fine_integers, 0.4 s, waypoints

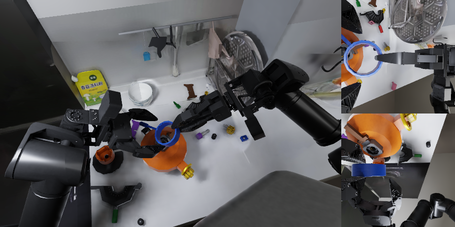R 417 -14 262, 1 86 -50, 0 50 86, 26. L 417 31 253, 0 -86 -50, -100 0 -1, 92. Camera 143 81 766, 54 -15 -83, -26 -97 0
41744,-1370,26165,30,27175,15644,2578,41654,3093,25302,15839,-15919,9177,9240

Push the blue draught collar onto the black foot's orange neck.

41742,-1375,26167,36,27175,15630,0,41533,1369,24203,15841,-15876,9139,9240
